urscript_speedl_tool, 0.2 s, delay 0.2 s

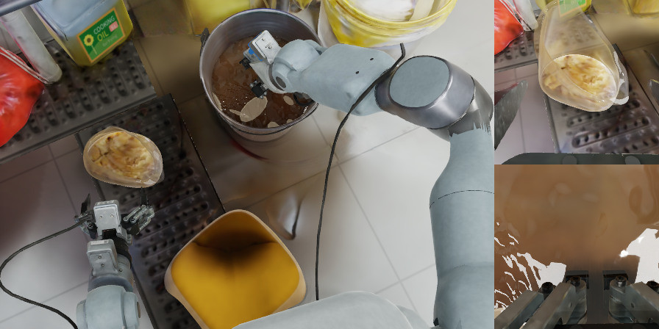R 23 1334 544, -25 94 25, 73 1 69, 9. L -260 1192 264, -12 55 83, 99 1 14, 101. Camera 1437, 0 97 26, 100 0 0

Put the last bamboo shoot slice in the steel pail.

speedl(in_tool([-0.023, -0.006, 0.086, -0.02, -0.04, 0.02]), a=5) # right
rq_move(255) # right
speedl(in_tool([0.000, 0.000, 0.000, 0.00, 0.00, 0.00]), a=5) # left
rq_move(0) # left
